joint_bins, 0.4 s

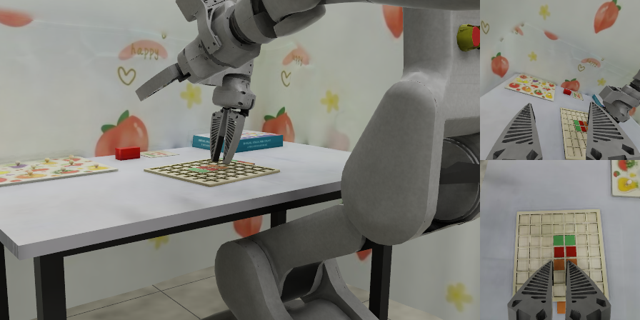R joints 22 -8 -136 -80 73 -25 37, 504 32 32, -3 23 -97, 99 13 0, 28. L joints 156 4 -13 -168 -37 25 9, 369 240 207, 94 -4 -34, 8 -94 34, 119. Camera -440 707 230, 78 -60 -18, -61 -79 1

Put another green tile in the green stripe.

123 115 127 146 137 126 130 62 128 128 128 128 128 128 128 252
